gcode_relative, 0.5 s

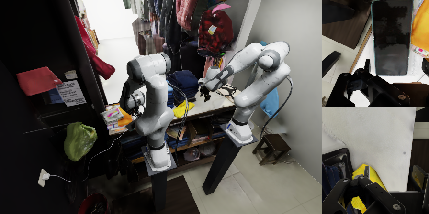R 334 -213 119, 11 1 -99, -99 2 -11, 73. L 335 428 66, 0 0 -100, 88 47 0, 87. Camera -603 512 999, 71 -23 -66, -31 -95 0

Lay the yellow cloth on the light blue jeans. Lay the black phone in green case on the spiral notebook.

T1 G91 G1 X8.1 Y110.2 Z-29.2 A-1.3 B-6.0 C16.4 S72.6
T2 G91 G1 X-0.9 Y0.2 Z0.9 A0.0 B0.0 C0.0 S87.2
